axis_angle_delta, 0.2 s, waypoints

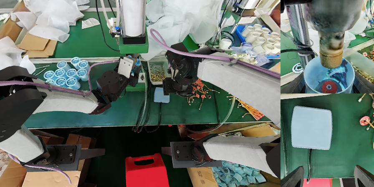R 246 -219 115, 8 0 -100, 0 -100 0, 60. L 364 -45 164, 86 -49 -13, -50 -87 -1, 51. Camera 21 -61 604, 42 -2 -91, -2 -100 1

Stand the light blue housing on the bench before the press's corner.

right position: 0.0 0.0 0.0; gripper: 6.0
left position: 0.1 0.0 0.6; rotation: -0.78 -0.63 0.00 0.7; gripper: 4.3
